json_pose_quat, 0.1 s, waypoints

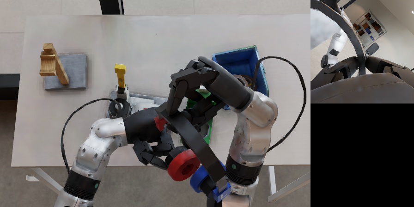R 253 -27 386, -63 78 1, 48 38 79, 9, tips -23 79 126, -23 96 123, -56 47 56. L 226 -41 238, -77 -54 34, 59 -80 8, 42, tips 12 52 126, 11 102 132, 44 34 51. Camera 39 1 1029, 34 -1 -94, -3 -100 0
{"right": {"position": [0.253, -0.027, 0.386], "rotation": [0.441, 0.006, -0.705, -0.556], "gripper": 0.009, "thumb": [-0.023, 0.079, 0.126], "index": [-0.023, 0.096, 0.123], "middle": [-0.056, 0.047, 0.056]}, "left": {"position": [0.226, -0.041, 0.238], "rotation": [0.277, 0.556, 0.148, -0.770], "gripper": 0.042, "thumb": [0.012, 0.052, 0.126], "index": [0.011, 0.102, 0.132], "middle": [0.044, 0.034, 0.051]}}

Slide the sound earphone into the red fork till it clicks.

{"right": {"position": [0.252, -0.026, 0.383], "rotation": [0.448, 0.005, -0.703, -0.552], "gripper": 0.000, "index": [-0.023, 0.097, 0.123]}, "left": {"position": [0.223, -0.047, 0.244], "rotation": [0.282, 0.532, 0.147, -0.784], "gripper": 0.024}}
